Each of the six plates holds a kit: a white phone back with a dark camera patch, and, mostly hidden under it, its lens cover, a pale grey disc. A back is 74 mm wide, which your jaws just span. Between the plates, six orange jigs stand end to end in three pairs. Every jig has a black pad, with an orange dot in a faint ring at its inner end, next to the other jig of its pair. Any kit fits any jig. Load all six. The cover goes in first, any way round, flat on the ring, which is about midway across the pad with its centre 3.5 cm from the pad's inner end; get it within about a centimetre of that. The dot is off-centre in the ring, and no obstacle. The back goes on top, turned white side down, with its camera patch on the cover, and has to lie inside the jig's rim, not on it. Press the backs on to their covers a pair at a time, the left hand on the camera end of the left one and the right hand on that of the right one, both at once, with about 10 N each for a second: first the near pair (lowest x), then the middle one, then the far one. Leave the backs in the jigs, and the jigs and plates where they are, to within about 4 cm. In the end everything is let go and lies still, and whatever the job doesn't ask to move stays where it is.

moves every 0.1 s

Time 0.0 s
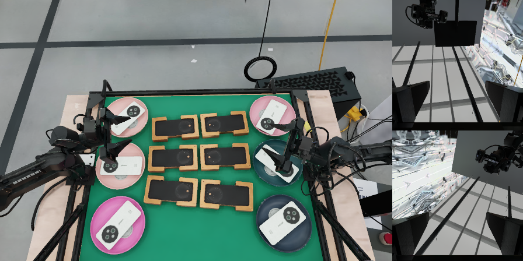C565 R555688333408482534463519409080 L445685339596480518483504598080

L501501499
L504503497501502503500
L508507494502503507500
L512509489504505510500
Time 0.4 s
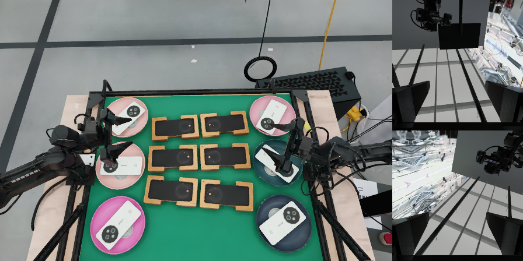C565 R555688333408482534463519409080 L447686337598484514486500599080

L516514484506508513500
L517518480507510515500
L518521475509513517500
L518524469511516519500
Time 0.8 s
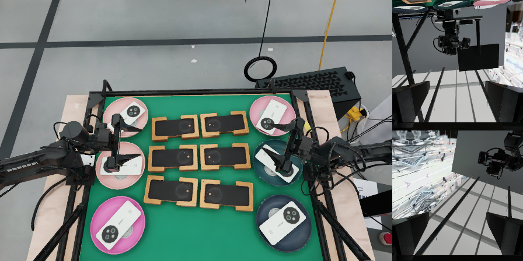C565 R555688333408482534463519409080 L454693328600505498503489599080

L516527463514519520500
L513529458516522520500
L508533454518525520500
L502533450519529519500
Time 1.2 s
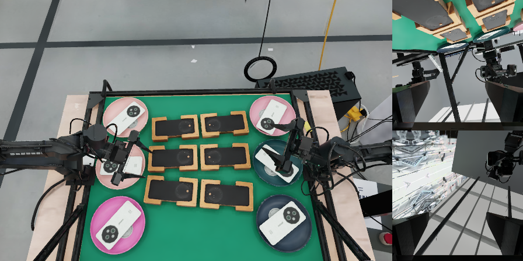C565 R555688333408482534463519409080 L459706311588538471540475588080

L495533449520531519500
L489534448520534518500
L482534448520536516500
L476532451520538514500
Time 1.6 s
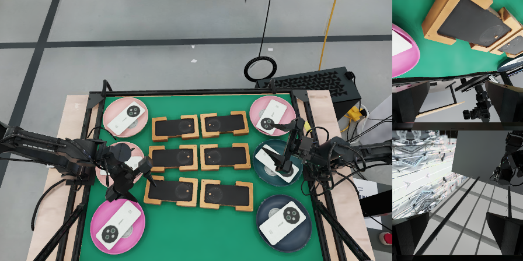C565 R555688333408482534463519409080 L455718292560564452577470556080

L469530455519539513500
L466527460517539512500
L463525464515538511500
L462522470513537510500
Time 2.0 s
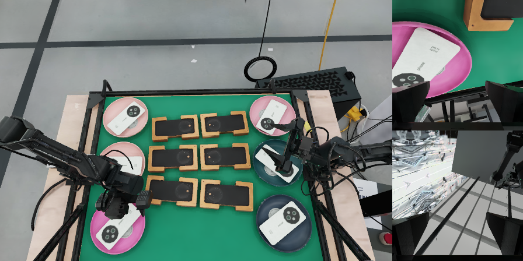C565 R555688333408482534463519409080 L440730274513584448598481494080

L463519475512535509500
L465515481510532508500
L468513485508528507500
L473510489507524506500
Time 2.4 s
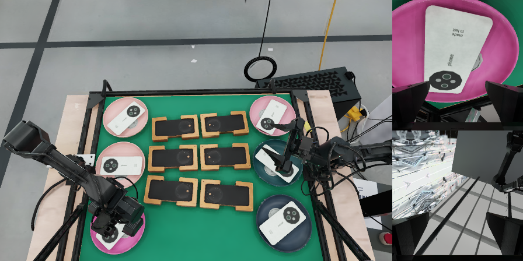C565 R555688333408482534463519409080 L427736266483590460587495451080

L478507492506520505500
L484505496504514504500
L490503498502509502500
L496502499501503501500
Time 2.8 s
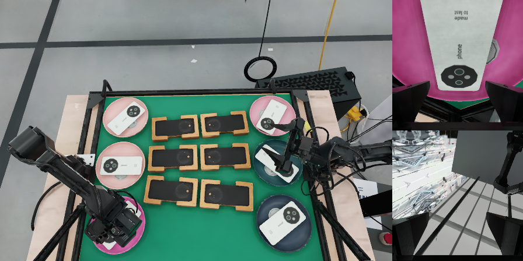C565 R555688333408482534463519409080 L421737264472591468577501437080

hold
hold
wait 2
R500499500
R498495499500499501500
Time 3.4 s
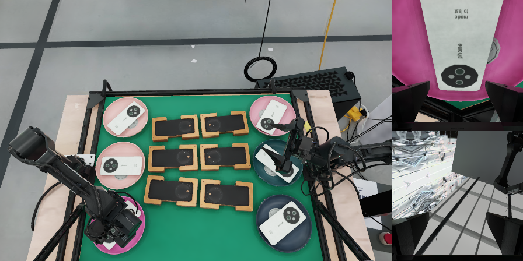C565 R555688333408482534463519409080 L421738264472591468577502437080

R497489498499498502500
R494484496498497502500
R492480496498497503500
R488477495498496504500
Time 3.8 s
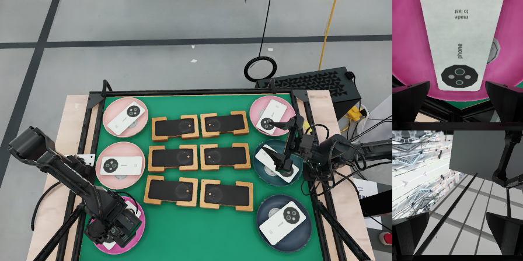C565 R553683332407480531465516408080 L421738264472591468577502437080

R485475494498495505500
R481472493497494505500
R477471493497494505500
R473472493497494505500
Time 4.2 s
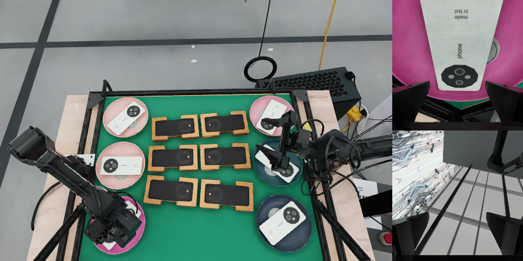C565 R544671329406475524472510404080 L421738264472591468577502437080

R468474493498494506500
R465477493498493506500
R462480494498493506500
R460485494498493505500
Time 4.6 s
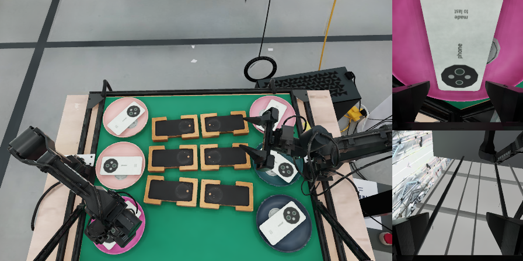C565 R529663326406470516481506402080 L421738264472591468577502437080

R460489495498493505500
R459496496498492505500
R461500498498493505500
R463505498499494504500
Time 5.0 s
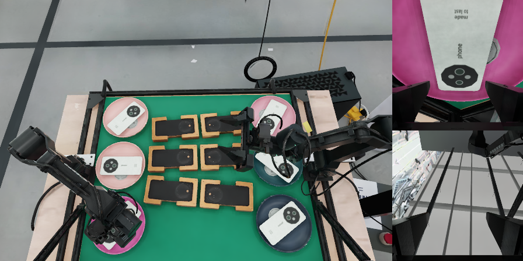C565 R513662324407464508490502400080 L421738264472591468577502437080

R466507498499494504500
R469510500499494503500
R474512500499495503500
R478512500499496502500
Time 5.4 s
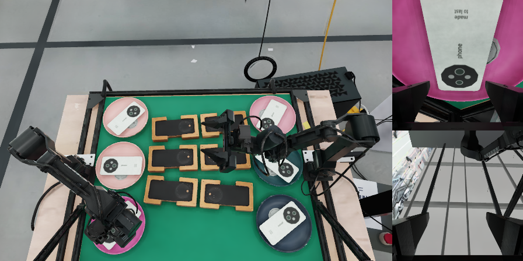C565 R501667324408460502498501400080 L421738264472591468577502437080

R483511500500496502500
R488509500
R493505500
R497501500
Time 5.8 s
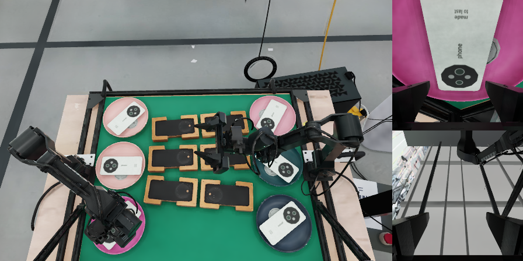C565 R497670323409459499501501400080 L421738264472591468577502437080

hold
hold
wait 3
L500502500
L500503500
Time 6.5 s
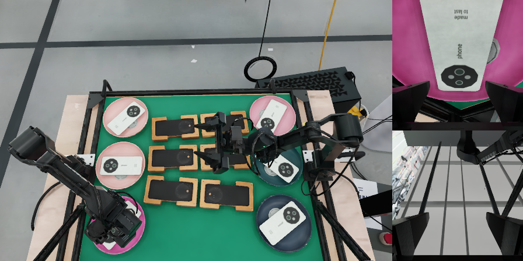C565 R496670323409459499501501400080 L421738264472591468577501437080

L499504499
L499504499
L499503500
L499503500
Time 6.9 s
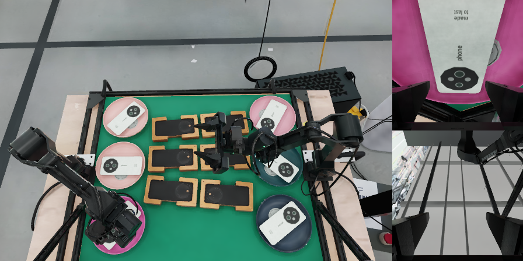C565 R496670323409459499501501400080 L421739264472591468577501437080

L499504499
L499505499
L499505499
L499503500
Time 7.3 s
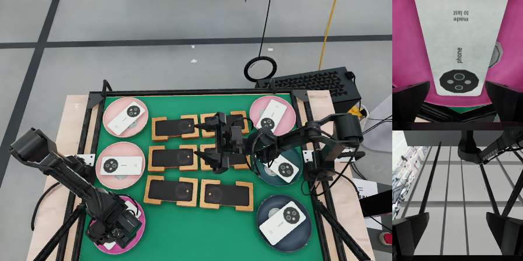C565 R496670323409459499501501400080 L421741263472591468577501437080

L499503500
L499504500
L500505500
L500505501
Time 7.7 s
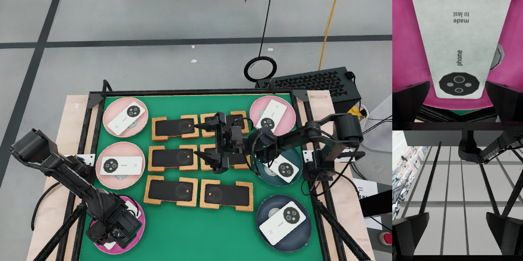C565 R496670323409459499501501400080 L420742263472591468577502437080

L499504501
L500504500
L500504500
L500504500
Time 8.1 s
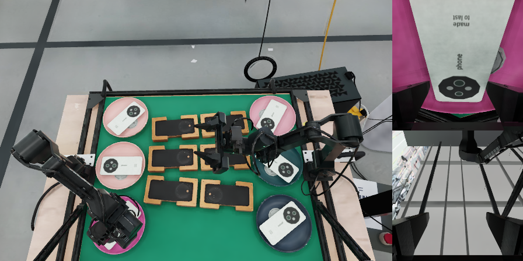C565 R496670323409459499501501400080 L420744263472591468578502437080

L499505501
L500504500
L500503500
L500503500
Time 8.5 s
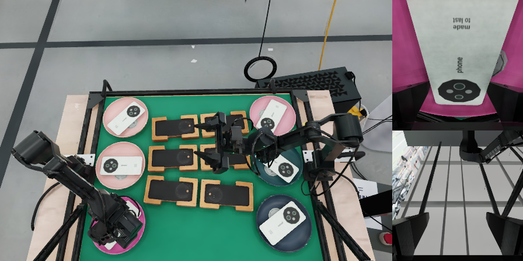C565 R496670323409459499501501400080 L420745263472591468578501437080

L500504500
L500500500
L500500500
L500500500
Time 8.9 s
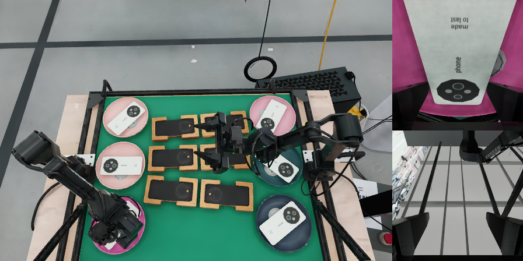C565 R496670323409459499501501400080 L421745263472591468578501437079

L500499501
L500498501
hold
L500499500500500500460
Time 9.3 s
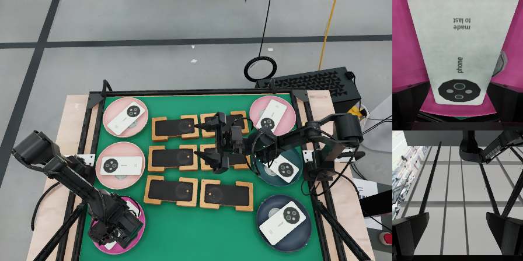C565 R496670323409459499501501400080 L420745263472591468578502437076

L500500500500500500460
L500500500499500499460
L500500499499500500460
L500500500500500500460
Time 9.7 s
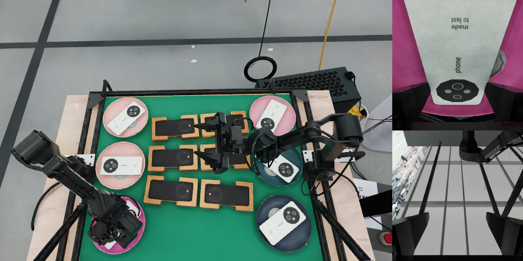C565 R496670323409459499501501400080 L421745263473591468578501437074

L500484500
L500469500
L508468506494494497490
L516475512488489495490
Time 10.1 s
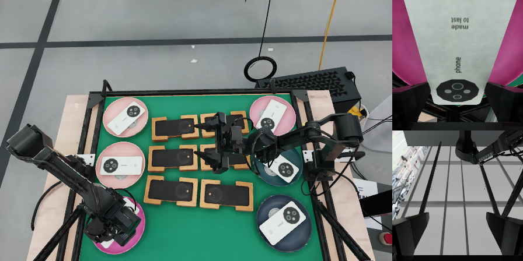C565 R496670323409459499501501400080 L423735265476590462581497441073

L522477516486486494490
L522476516486486494490
L523475517485486493490
L523475518485486493490
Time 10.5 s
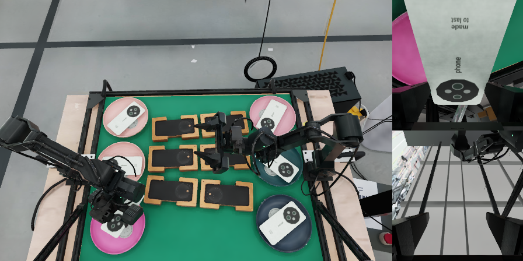C565 R496670323409459499501501400080 L430726271492583444589481458073

L524475518486486493490
L523474517486486494490
L523475518485486494490
L524474518485486493490
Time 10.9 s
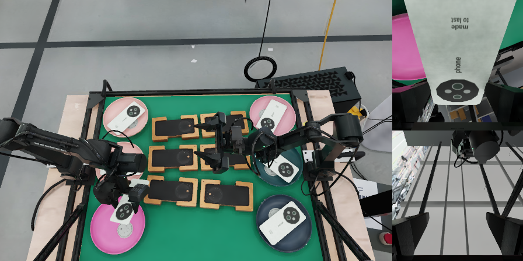C565 R496670323409459499501501400080 L440716278512570429592466482073

L524474518485486493490
L523474518486486494490
L523474518486486494490
L523474518485487493490
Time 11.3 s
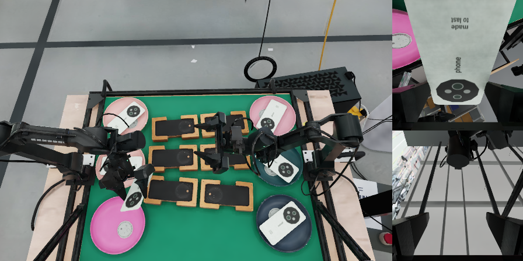C565 R496670323409459499501501400080 L450706285533553422590456508073

L523474518485487493490
L523474518485486494490
L523474518486486494490
L524474519486486493490
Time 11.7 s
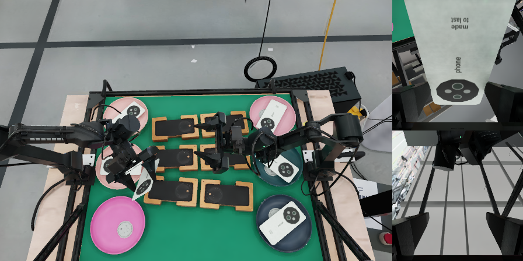C565 R496670323409459499501501400080 L461694294555530422579452538073

L523474519485486493490
L523474519485486494490
L523474519485486494490
L523475520486486494490
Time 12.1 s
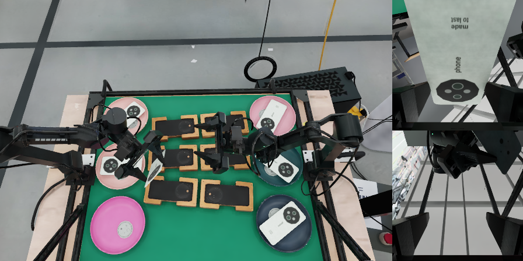C565 R496670323409459499501501400080 L470684302572509431565455562073

L523474520486486493490
L523474520485486494490
L523474519485486493490
L523475520485486494490
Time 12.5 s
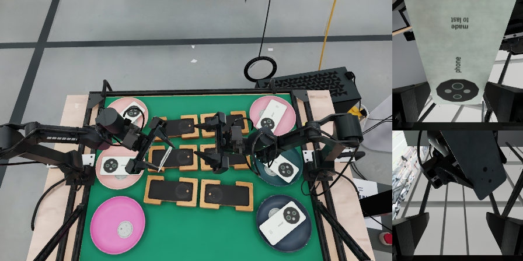C565 R496670323409459499501501400080 L479674310584490446547465581073

L523474520486486493490
L523473520486486493490
L522476519486486494490
L521476519485486494490
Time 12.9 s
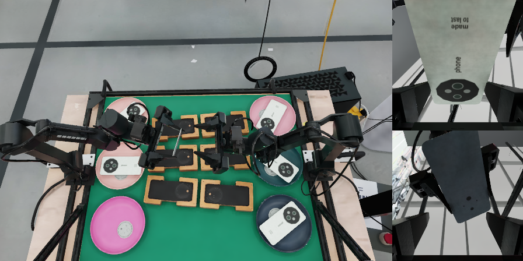C565 R496670323409459499501501400080 L488665317590475465529476592073

L519480517485486494490
L517481515485486493490
L513485512486486493490
L510488510486486494490
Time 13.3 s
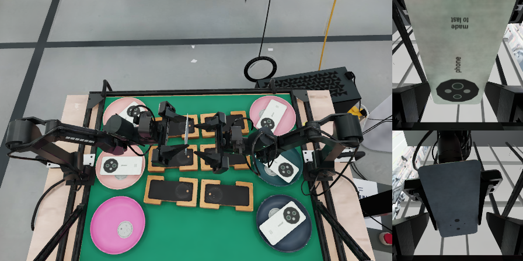C565 R496670323409459499501501400080 L495657324592461493506495600073

L505494506491491496490
L501498503497496499490
hold
hold
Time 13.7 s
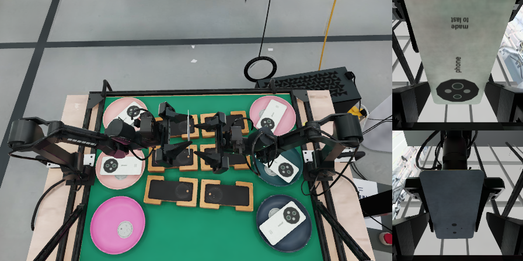C565 R496670323409459499501501400080 L496656325591459500500500600073

hold
hold
R499498501499500501500
R496496502500500502500
R495495503
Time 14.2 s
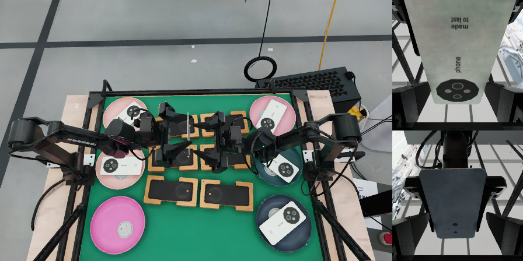C565 R496669324409458499501500400080 L496656325591459500500500600073

R495494503500502502500
R495493501
R494492501
R493492500
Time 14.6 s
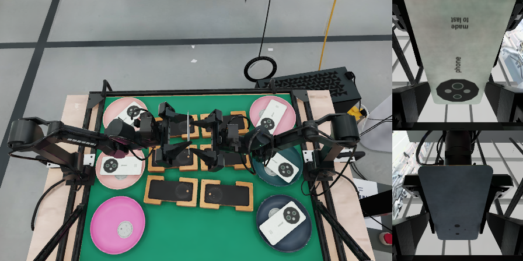C565 R494667325410457501499500400080 L496656325591459500500500600073

R493492500
R496495500
R498499501
hold
